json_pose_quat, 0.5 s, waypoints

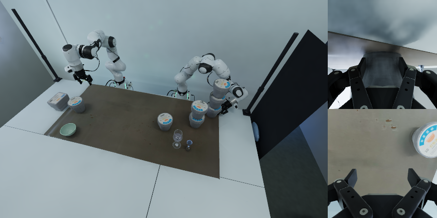R 533 -396 361, -4 -2 -100, 8 -100 1, 88. L 266 811 25, 42 -69 -59, 86 51 0, 64. Camera 1379 522 1171, -66 -16 -74, -24 97 0
{"right": {"position": [0.533, -0.396, 0.361], "rotation": [0.007, 0.999, 0.039, -0.020], "gripper": 0.088}, "left": {"position": [0.266, 0.811, 0.025], "rotation": [0.396, 0.440, 0.774, -0.223], "gripper": 0.064}}

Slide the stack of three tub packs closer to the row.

{"right": {"position": [0.519, -0.381, 0.363], "rotation": [0.006, 0.998, 0.064, -0.015]}, "left": {"position": [0.276, 0.770, 0.025], "rotation": [0.412, 0.467, 0.736, -0.264]}}
